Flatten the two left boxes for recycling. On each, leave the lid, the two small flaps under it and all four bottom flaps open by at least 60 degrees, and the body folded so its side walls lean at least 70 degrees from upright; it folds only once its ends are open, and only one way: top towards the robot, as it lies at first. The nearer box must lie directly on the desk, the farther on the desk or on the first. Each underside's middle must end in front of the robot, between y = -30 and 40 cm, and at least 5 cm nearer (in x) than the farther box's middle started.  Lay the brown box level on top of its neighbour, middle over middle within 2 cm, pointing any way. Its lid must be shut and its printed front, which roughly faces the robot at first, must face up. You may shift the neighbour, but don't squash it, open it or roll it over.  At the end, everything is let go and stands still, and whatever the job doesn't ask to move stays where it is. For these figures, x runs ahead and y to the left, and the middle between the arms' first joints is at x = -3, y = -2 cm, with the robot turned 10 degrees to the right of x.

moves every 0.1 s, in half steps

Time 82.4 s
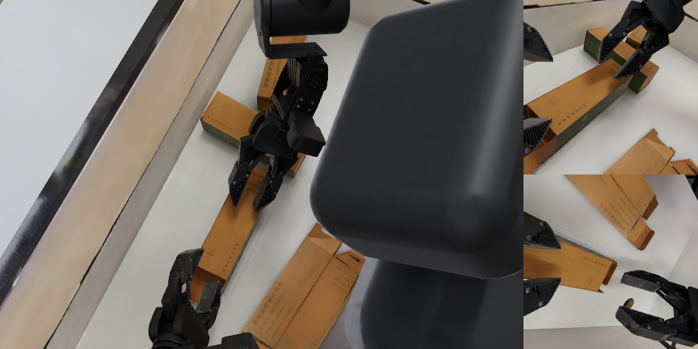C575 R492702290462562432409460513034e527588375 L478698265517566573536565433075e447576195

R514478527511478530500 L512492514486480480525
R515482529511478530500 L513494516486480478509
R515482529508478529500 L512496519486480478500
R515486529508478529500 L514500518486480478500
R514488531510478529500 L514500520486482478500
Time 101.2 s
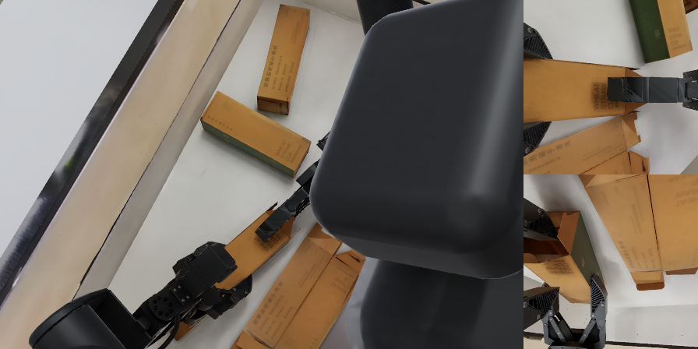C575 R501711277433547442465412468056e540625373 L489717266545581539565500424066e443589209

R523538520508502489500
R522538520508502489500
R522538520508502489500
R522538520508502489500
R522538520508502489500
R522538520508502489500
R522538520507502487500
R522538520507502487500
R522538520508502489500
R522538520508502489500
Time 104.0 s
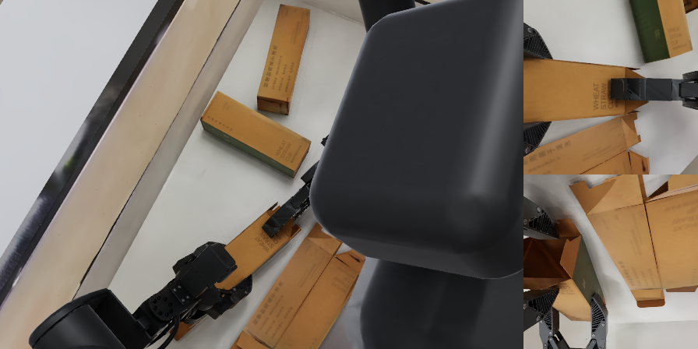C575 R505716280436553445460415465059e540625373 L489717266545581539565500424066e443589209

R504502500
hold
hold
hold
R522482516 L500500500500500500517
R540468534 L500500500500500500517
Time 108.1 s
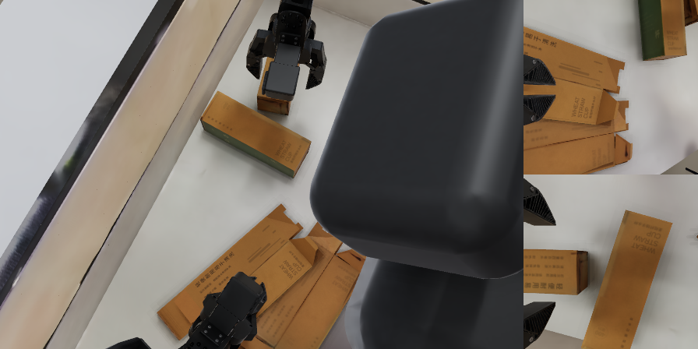C575 R509702348497600497402498522087e536558371 L498710256536581546580499440013e445583197

R495506498504502498500 L493480508
R497506499 L495482507
R495506498503500496500 L495482507
R497506499 L494482505
R496504500504500498500 L494486505
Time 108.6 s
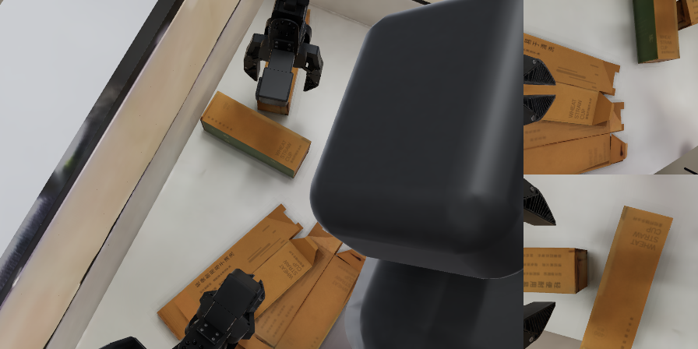C575 R509704348500600500403500523087e533559370 L497706257536581546580499440013e446580196

L496492506
L498496505
L497496504
L497496504
L497498504
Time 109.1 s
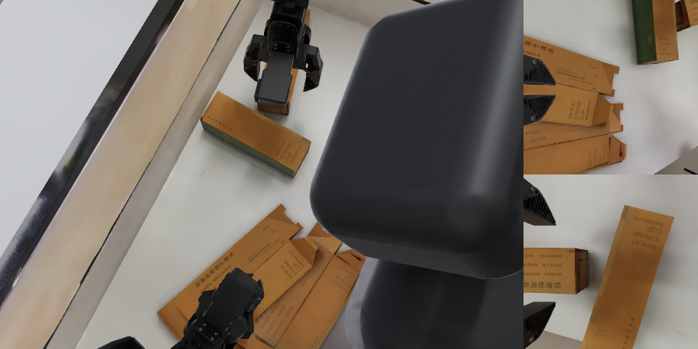C575 R509704348500600501403500523087e532560369 L497705257536581546580500440013e446579196

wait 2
R500528504497502499500
R499554507
R503546505
R506538499
R501538497
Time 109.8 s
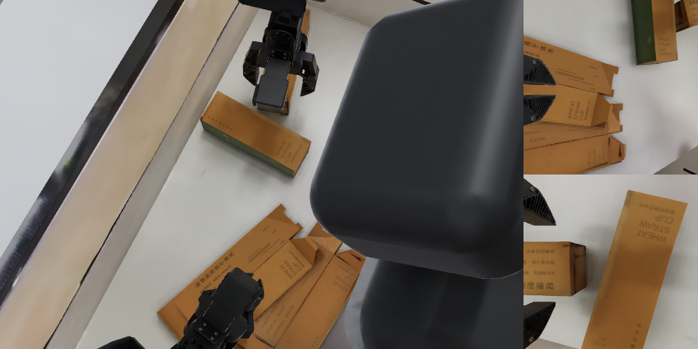C575 R508712350500600500403500524087e529567371 L497705257536581547580500440013e446579196

R503528496
R503518496500500500492
R499516498500500500492
R502512499499500498469
R501504497500500500473
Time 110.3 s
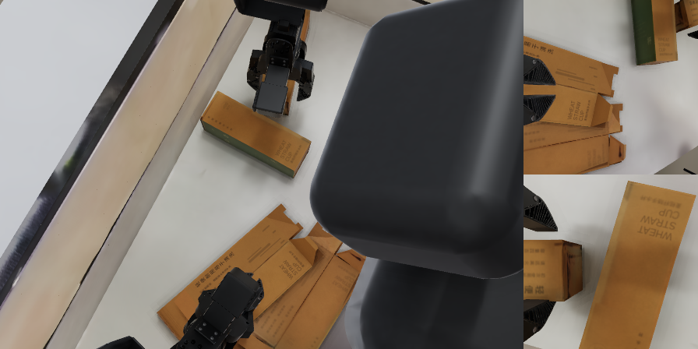C575 R508717350500600500403500524069e526572371 L497705257536581547580500440013e446579196

R501500497498500501480
R501500497498500501492
R504500498499500498493
R502500499499500498493
hold
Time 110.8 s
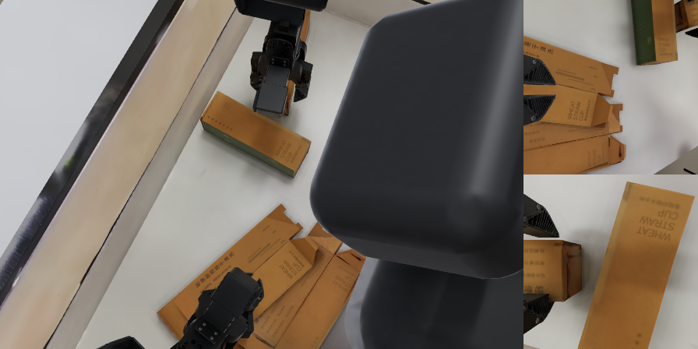C575 R508718349500600500403500524063e527572371 L497705257536581547580500440013e446579196

hold
R500474500
R500450500
R496460502
R496484502
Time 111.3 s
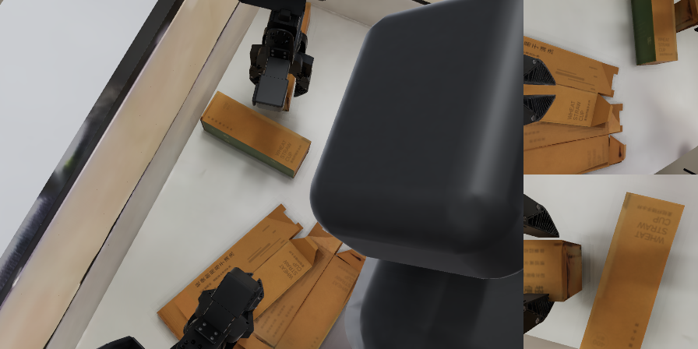C575 R508711349500600499403500524063e530566371 L497705257536581547580500440013e446579196

hold
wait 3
R496456493491514505490
R491412487483526506490
R472396476479530511490
R463402467477530512490
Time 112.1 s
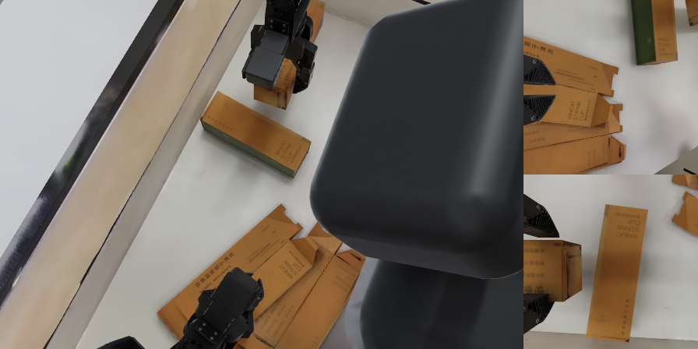C575 R507696345496599487408502540062e544557374 L497705257536581547580500440013e446579196

R459416451475528513490
R454426440475526513490
R457442437476522510490
R458454440479518511490
R463462445482516509490
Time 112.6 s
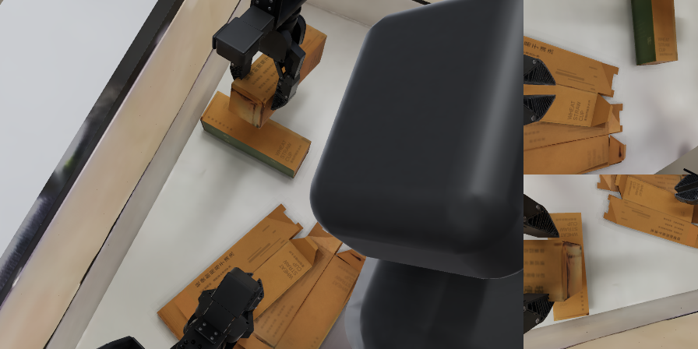C575 R498681330484594469419505558062e556554376 L497705257536581547580500440013e446579196

R464466442482514509490
R462468439480514510490
R466472439479514508490
R468474438479514506490
R467474436477514507490
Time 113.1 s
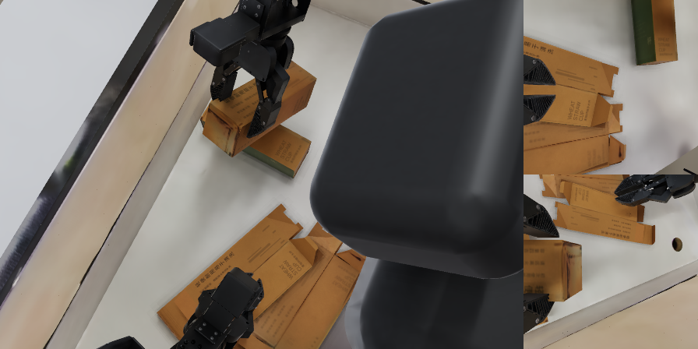C575 R489673315472585456427511567062e557556377 L497705257536581547580500440013e446579196

R474478444479514508490
R476478445479516506490
R474474439474518506490
R481480454480512506490
R485480458478514505490
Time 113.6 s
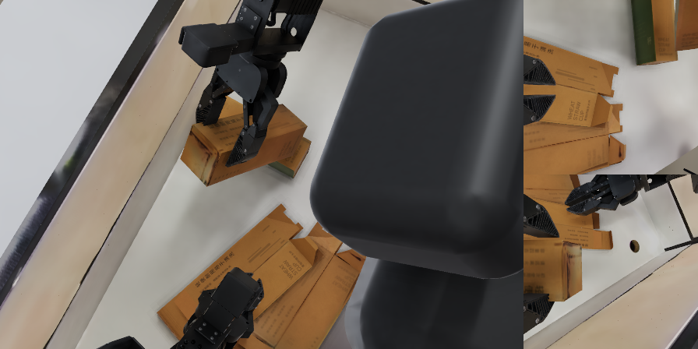C575 R483668303462575446435519573062e556562380 L497705257536581547580500440013e446579196

R480472452472520507490
R484470452470522506490
R492472457470522506490
R497472468470524506490
R503474476469524505490
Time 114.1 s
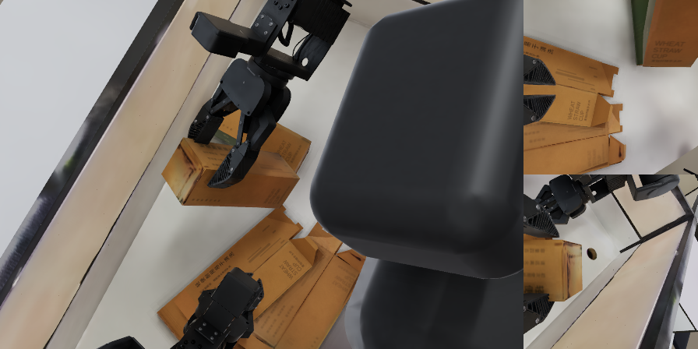C575 R479659293444555438449536578062e563574385 L497705257536581547580500440013e446579196

R507476487469524505490
R511478495469526505490
R515482503468528503490
R520486508470526502490
R524490517471528501490
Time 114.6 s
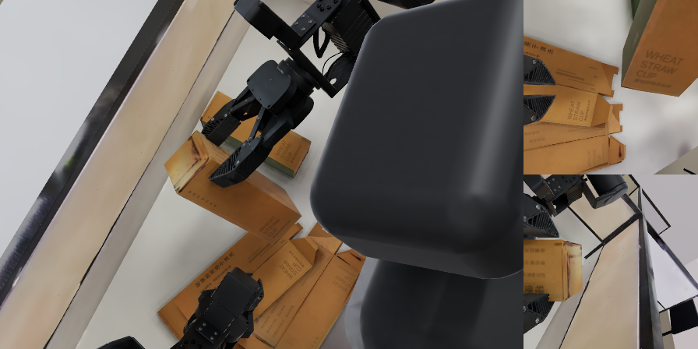C575 R481653293428536440464554576062e580589385 L497705257536581547580500440013e446579196

R527490522470528502490
R528494528471528501490
R525498532474526502490
R524496544473530505490
R531504547474530502490
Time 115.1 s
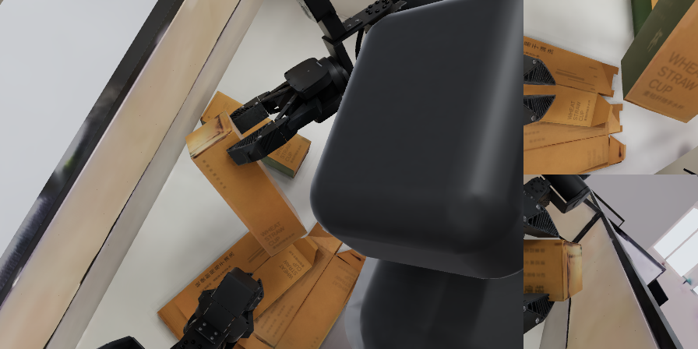C575 R488651300415520451478571567062e611606372 L497705257536581547580500440013e446579196

R536516553473532500490
R539520554473532500490
R541530558475532499490
R541532558475530499490
R541536558476530501490
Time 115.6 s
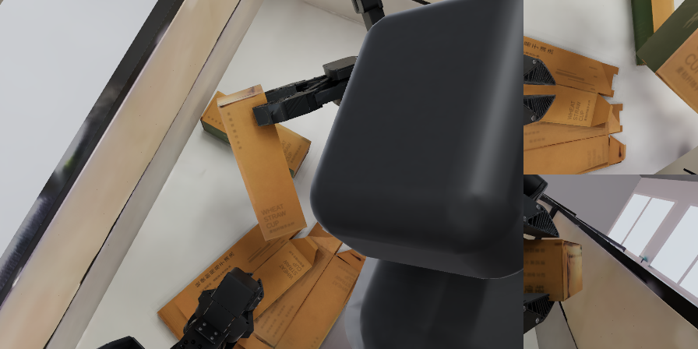C575 R497655314404508473492584553062e628606356 L497705257536581547580500440013e446579196

R541540558478532500490
R525530536486520498490
R523532536487518500490e512510476
R526536547481524503490
R523534536487520500490
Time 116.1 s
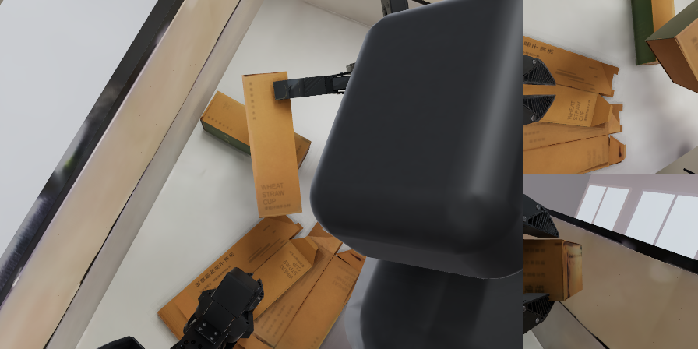C575 R504664326400505492501592540062e633609346 L497705257536581547580500440013e446579196

R520534535487520502490
R522542543484526504490
R518538536487520500490
R515538533486520503490
R515548539485526505490
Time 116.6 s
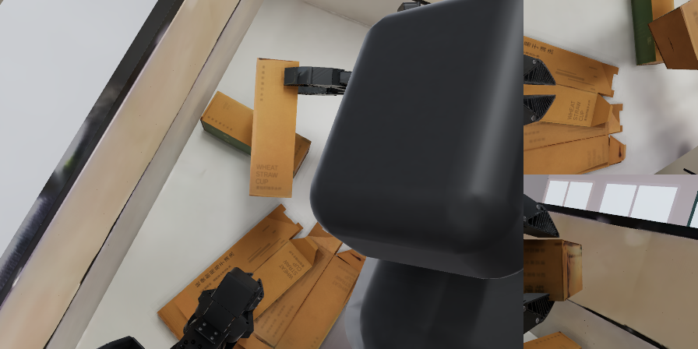C575 R509673335401502510505596527062e636615336 L497705257536581547580500440013e446579196

R513542529487520502490
R506542526487520505490
R507554532483526506490
R506546521488520504490
R499538516491518505490
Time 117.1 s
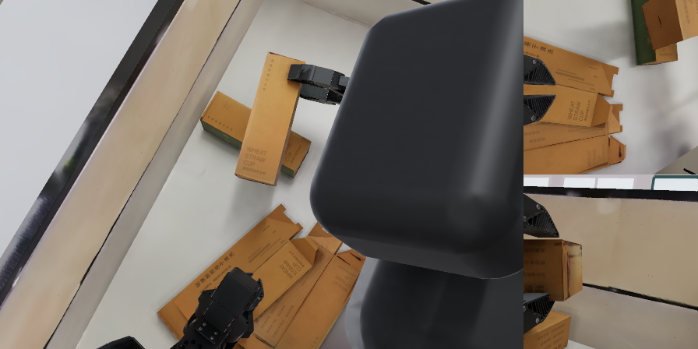C575 R511684341404501529505599514062e635625325 L497705257536581547580500440013e446579196

R497544517488520506490
R497546513487520505490
R496526506493510504490
R495520503495510503490
R495522503495510503490
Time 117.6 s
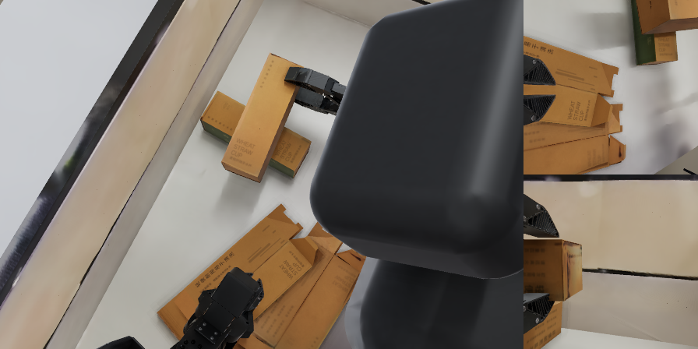C575 R510692344409501540503600505062e631633316 L497705257536581547580500440013e446579196

R494522501495510503490
R495518503496508505490
R496516502495508503490
R496516502496506502490
R496516500496506502490
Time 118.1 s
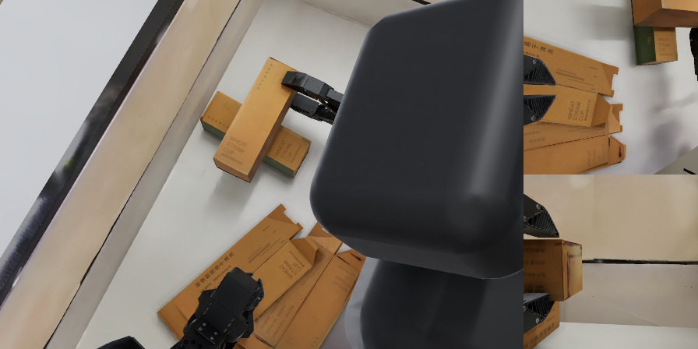C575 R509697344411500546501600501062e628638312 L497705257536581547580500440013e446579196

R496516502496506502490
R498508501
R498502501
hold
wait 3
R500508500
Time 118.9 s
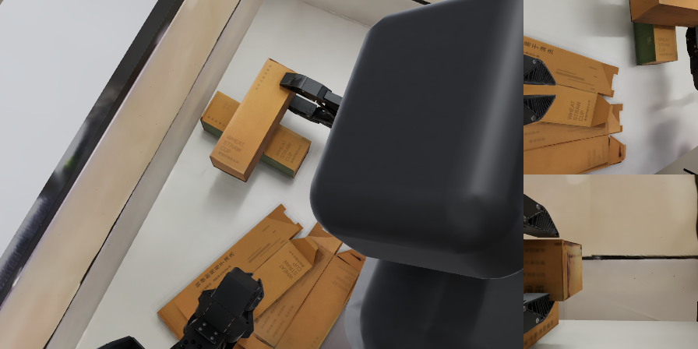C575 R509698344412500548500600499062e627639310 L497705257536581547580500440013e446579196

R500514500
R500516500
R500510500
R500510500
R499512498
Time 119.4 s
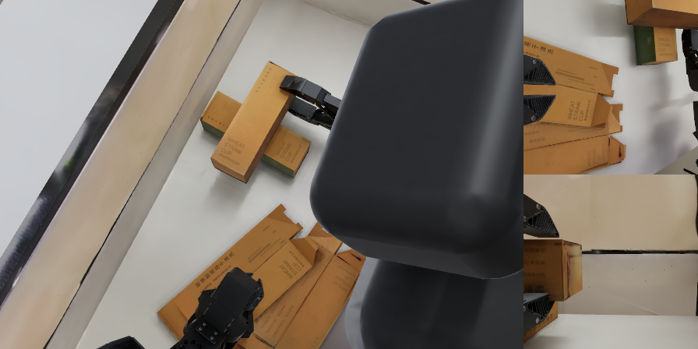C575 R509701344412500548500600500062e626641310 L497705257536581547580500440013e446579196

R499512498e494508514
R499508498e495506516
hold
hold
hold
hold
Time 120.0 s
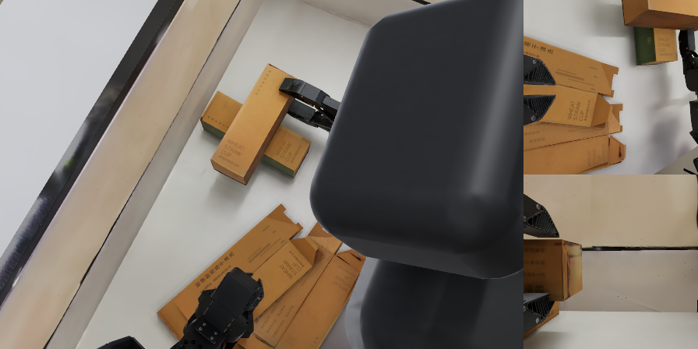C575 R508703344412500548500600499062e625642312 L497705257536581547580500440013e446579196

R501500502500500500526
R501500502500500500526
R500500500500500500521
R500500500500502500509
hold
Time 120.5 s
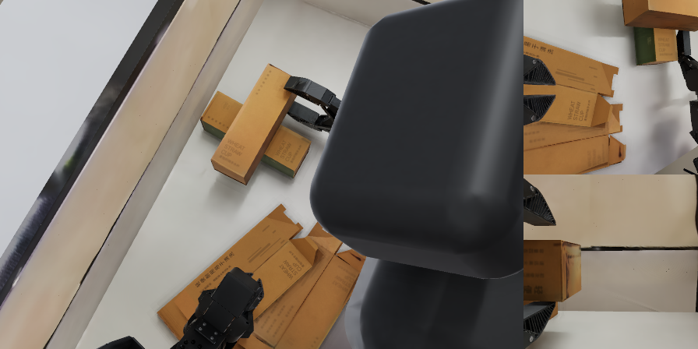C575 R509703344413500549500600499087e625642312 L497705257536581547580500440013e446579196

hold
hold
hold
R513500500
R526500502
R542502503
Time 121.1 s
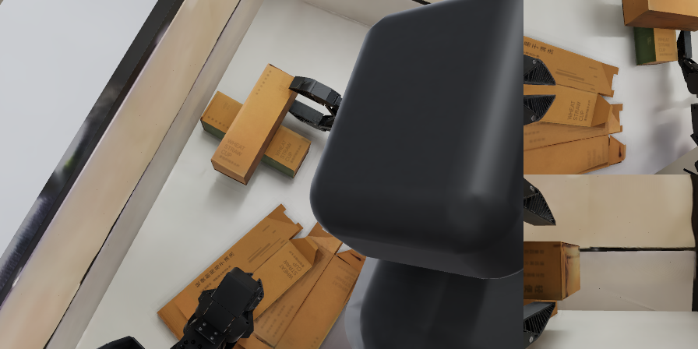C575 R511703344413500549500600500087e626641312 L497705257536581547580500440013e446579196

R545502504
R542502503
R533502503
R523500502
R519500502
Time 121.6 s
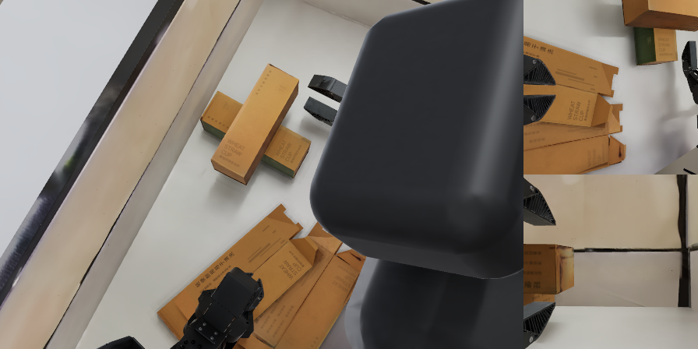C575 R519703345413500549500600500087e630636313 L497705257536581547580500440013e446579196

R517498503
R517498503
R516496501
R516498501
R517498503
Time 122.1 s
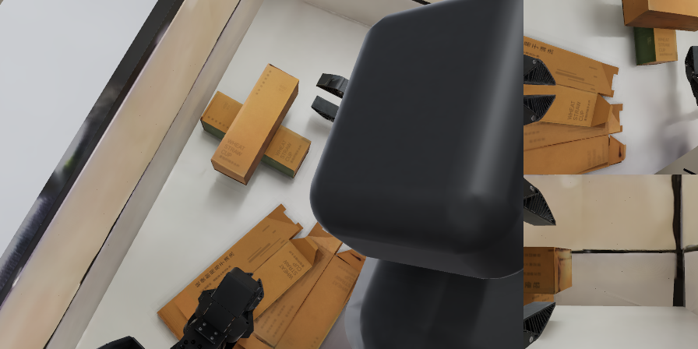C575 R523702345413500549500600500087e631634313 L497705257536581547580500440013e446579196

R512498501
R506498499
hold
hold
hold
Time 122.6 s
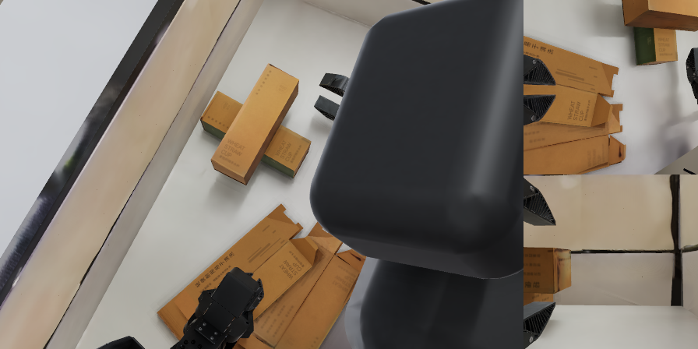C575 R524702345413500549500600499087e632633313 L497705257536581547580500440013e446579196

hold
hold
hold
hold
hold
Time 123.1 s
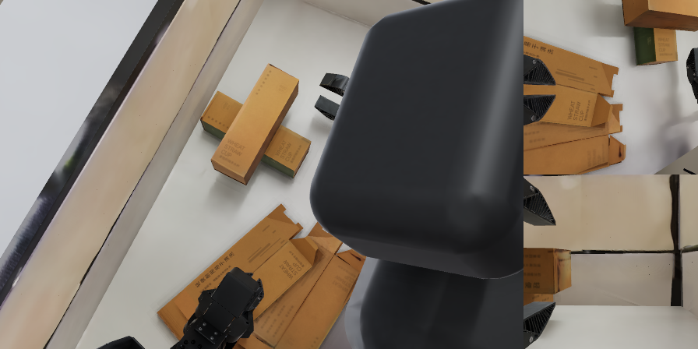C575 R524702345413500549500600499087e632633313 L497705257536581547580500440013e446579196

hold
hold
hold
hold
hold
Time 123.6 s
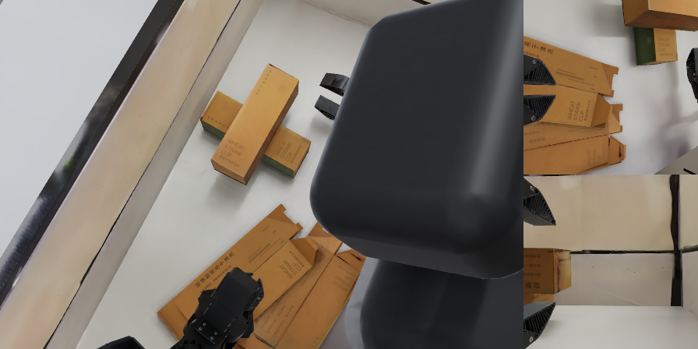C575 R524702345413500549500600499087e632633313 L497705257536581547580500440013e446579196

done
